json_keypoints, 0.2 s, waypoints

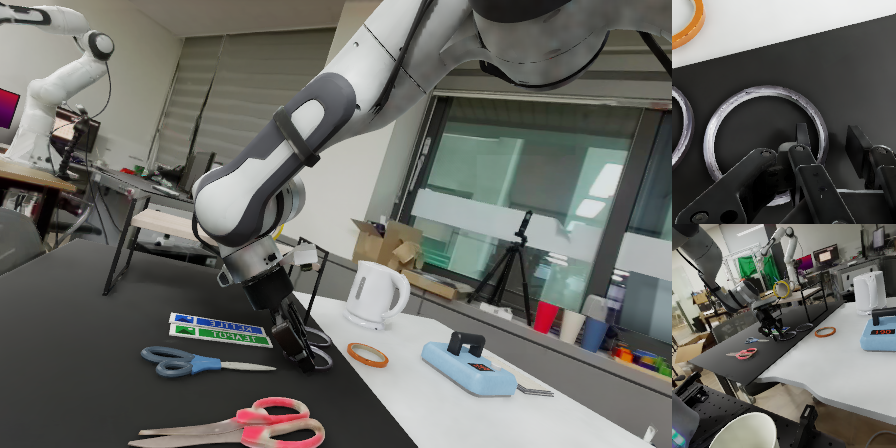R 537 114 29, -29 -65 -71, -92 40 0, 34. Camera 50 397 264, 88 -47 0, -44 -84 30
{"arm": {"points": [571.7, 191.4, 113.4, 562.1, 102.9, 28.4, 512.7, 124.6, 28.6]}}

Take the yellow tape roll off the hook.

{"arm": {"points": [570.0, 190.4, 114.4, 560.3, 102.0, 29.5, 511.2, 123.5, 29.6]}}
